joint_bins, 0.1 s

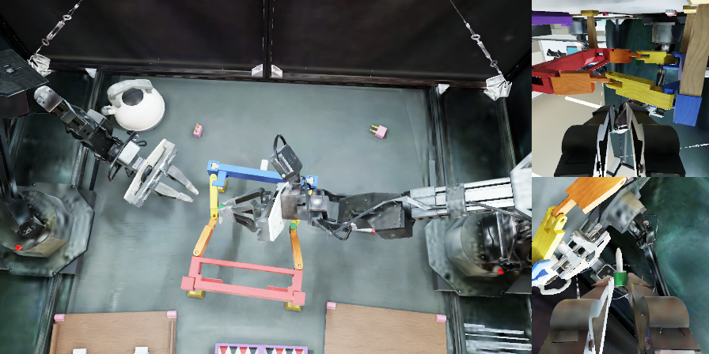R joints -2 3 34 11 -24 37, 14 59 208, 9 96 -26, -68 25 69, 12. L joints 53 28 59 79 -92 -4, 70 143 108, -45 -89 4, 89 -45 2, 12. Camera -184 -12 924, 35 0 -94, 4 -100 1

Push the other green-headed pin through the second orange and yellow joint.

128 128 128 128 128 128 0 123 134 128 121 129 133 44
